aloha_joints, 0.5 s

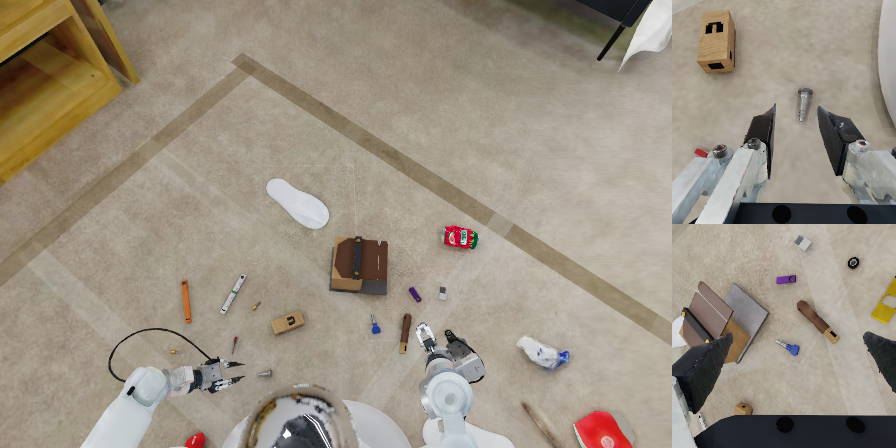R joints -95 70 42 136 96 -18 65, 321 -312 283, 56 -9 -82, -75 -48 -46, 95. L joints 81 -39 -16 -89 -6 -13 46, 264 224 107, 22 -69 -69, -96 -26 -5, 32. Camera 80 -30 1531, 43 -2 -90, -1 -100 2
[1.421, -0.681, -0.271, -1.555, -0.107, -0.221, 0.804, 0.34, -1.651, 1.223, 0.733, 2.377, 1.672, -0.318, 1.142, 1.00]

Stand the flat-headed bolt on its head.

[1.255, -0.772, -0.161, -1.376, -0.064, -0.323, 0.922, 0.32, -1.651, 1.223, 0.733, 2.377, 1.672, -0.318, 1.142, 1.00]
